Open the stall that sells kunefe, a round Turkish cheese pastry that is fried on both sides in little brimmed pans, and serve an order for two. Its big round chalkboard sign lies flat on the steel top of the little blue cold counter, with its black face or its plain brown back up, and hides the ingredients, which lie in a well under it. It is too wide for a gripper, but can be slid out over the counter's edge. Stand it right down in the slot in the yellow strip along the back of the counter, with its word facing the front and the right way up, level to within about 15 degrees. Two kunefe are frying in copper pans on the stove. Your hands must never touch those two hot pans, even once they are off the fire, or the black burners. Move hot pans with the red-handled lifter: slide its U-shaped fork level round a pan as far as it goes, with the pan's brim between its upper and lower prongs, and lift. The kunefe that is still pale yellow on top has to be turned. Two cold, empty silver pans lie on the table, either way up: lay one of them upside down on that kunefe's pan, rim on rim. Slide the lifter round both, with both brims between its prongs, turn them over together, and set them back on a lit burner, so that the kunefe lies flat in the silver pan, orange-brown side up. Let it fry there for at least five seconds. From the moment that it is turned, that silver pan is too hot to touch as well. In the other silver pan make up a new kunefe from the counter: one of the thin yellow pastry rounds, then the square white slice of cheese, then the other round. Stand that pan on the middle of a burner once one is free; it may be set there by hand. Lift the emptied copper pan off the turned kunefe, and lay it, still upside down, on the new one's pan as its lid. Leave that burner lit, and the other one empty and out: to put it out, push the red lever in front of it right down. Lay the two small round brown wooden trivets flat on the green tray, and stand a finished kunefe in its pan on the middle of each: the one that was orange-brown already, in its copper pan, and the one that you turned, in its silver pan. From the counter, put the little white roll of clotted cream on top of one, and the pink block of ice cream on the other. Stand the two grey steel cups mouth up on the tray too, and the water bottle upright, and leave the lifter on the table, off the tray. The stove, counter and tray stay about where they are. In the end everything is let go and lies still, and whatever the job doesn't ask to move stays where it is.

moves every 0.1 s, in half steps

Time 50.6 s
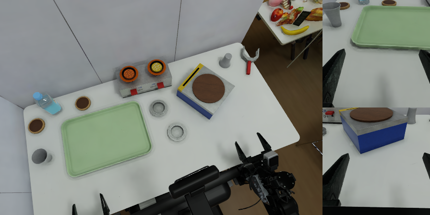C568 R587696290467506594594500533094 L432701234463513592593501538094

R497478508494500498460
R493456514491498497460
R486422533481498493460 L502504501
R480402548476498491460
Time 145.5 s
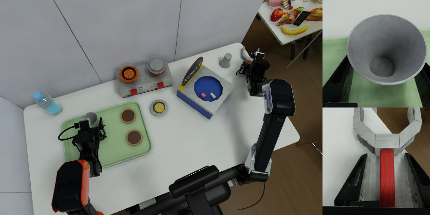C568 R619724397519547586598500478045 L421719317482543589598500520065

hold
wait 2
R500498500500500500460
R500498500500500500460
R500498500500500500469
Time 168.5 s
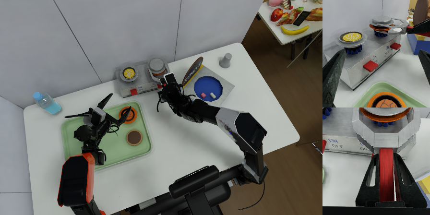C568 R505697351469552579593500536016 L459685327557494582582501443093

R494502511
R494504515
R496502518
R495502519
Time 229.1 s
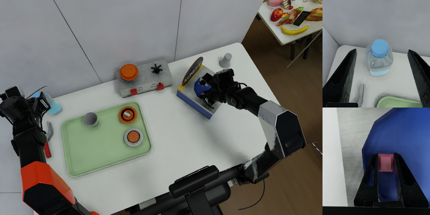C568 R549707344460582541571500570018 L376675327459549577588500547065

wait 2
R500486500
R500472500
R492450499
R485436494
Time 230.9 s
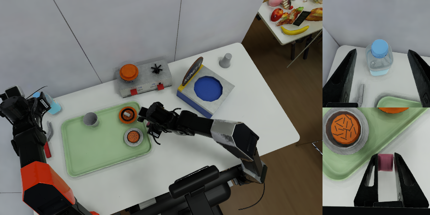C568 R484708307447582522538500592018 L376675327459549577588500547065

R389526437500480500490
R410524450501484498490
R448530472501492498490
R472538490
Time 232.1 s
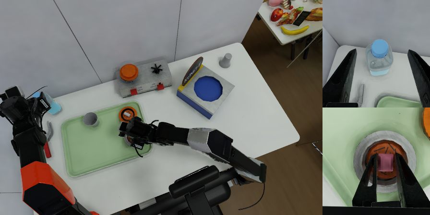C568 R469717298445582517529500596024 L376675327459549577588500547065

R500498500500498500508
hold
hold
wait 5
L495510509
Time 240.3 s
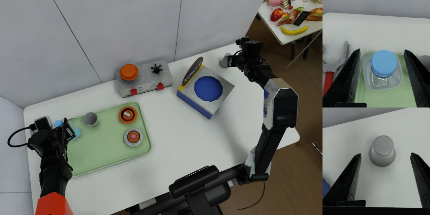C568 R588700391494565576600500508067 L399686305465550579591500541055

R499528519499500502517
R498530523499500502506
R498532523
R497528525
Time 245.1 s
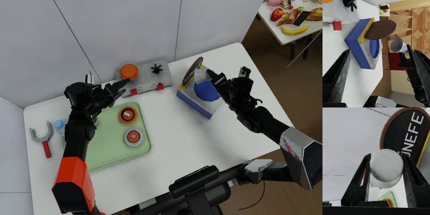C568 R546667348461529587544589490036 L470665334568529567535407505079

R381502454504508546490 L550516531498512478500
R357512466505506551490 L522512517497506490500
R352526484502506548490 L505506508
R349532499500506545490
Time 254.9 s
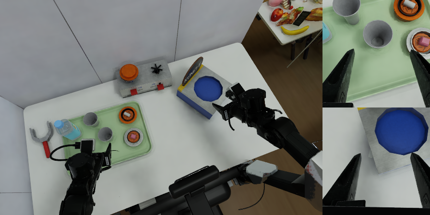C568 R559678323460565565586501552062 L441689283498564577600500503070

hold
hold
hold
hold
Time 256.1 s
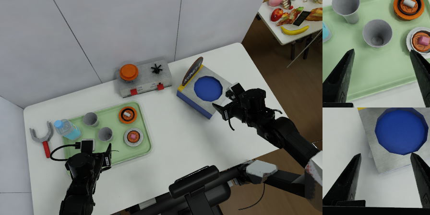C568 R559678323460565565586501552062 L442689282498564577600500503070

done
